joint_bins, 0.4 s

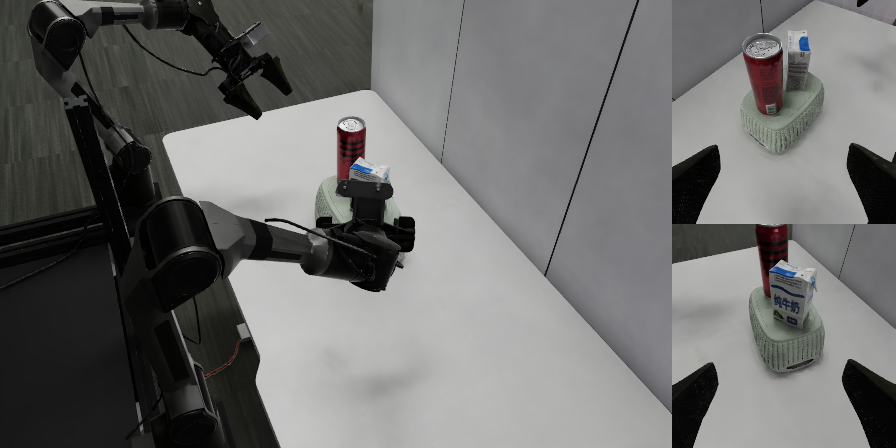R joints 1 90 -53 71 57 -110, 328 -130 230, 29 82 -49, 94 -35 -2, 99. L joints 16 67 -50 -53 64 88, 285 228 269, 47 -61 -64, -78 -63 2, 98. Camera 20 -824 912, 26 70 -67, 93 -36 0

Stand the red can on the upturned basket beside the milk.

128 128 128 128 128 128 255 128 128 128 128 128 128 255
